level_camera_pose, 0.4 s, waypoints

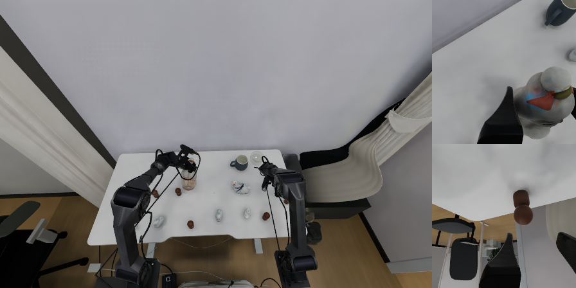R 408 953 417, 63 72 -28, 42 -1 91, 59. L -139 830 520, 33 86 38, 83 -8 -55, 66. Camera 1057, 0 78 63, 100 -1 0
R602738354563572472542499591059 L465708380533586538583492445066

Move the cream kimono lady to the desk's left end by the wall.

R602738354563572472542499591060 L428699386510590543599495488024
